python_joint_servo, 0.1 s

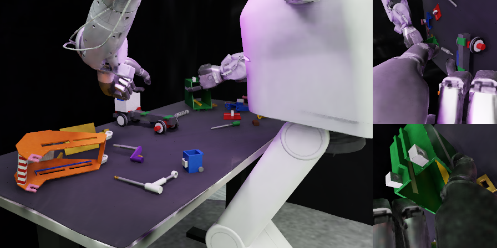R joints 22 -42 63 88 122 1 12, 558 -363 114, 74 -62 -26, -64 -77 0, 91, tips -52 -42 201, -53 -150 200, -18 -75 99, 1 -78 91, 19 -87 80. L joints 110 -57 -41 89 -27 25 -1, 433 158 183, -39 -81 -44, 74 1 -67, 21, tips -42 81 195, -40 109 195, -17 75 101, 3 76 93, 21 82 84. Camera -227 922 338, 54 -80 -26, -83 -56 0
right.servo_j([0.389, -0.740, 1.093, 1.535, 2.138, 0.021, 0.201])
right.gripper.move(0.091)
right.move_thumb(-0.052, -0.042, 0.201)
right.move_index(-0.053, -0.150, 0.200)
right.move_middle(-0.018, -0.075, 0.099)
right.move_ring(0.001, -0.078, 0.091)
right.move_little(0.019, -0.087, 0.080)
left.servo_j([1.926, -1.001, -0.707, 1.556, -0.470, 0.439, -0.022])
left.gripper.move(0.021)
left.move_thumb(-0.042, 0.081, 0.195)
left.move_index(-0.040, 0.109, 0.195)
left.move_middle(-0.017, 0.075, 0.101)
left.move_ring(0.003, 0.076, 0.093)
left.move_little(0.021, 0.082, 0.084)

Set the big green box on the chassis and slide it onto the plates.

right.servo_j([0.397, -0.736, 1.091, 1.521, 2.138, 0.013, 0.195])
right.gripper.move(0.093)
right.move_thumb(-0.052, -0.043, 0.202)
right.move_index(-0.053, -0.149, 0.200)
left.gripper.move(0.022)
left.move_thumb(-0.041, 0.082, 0.195)
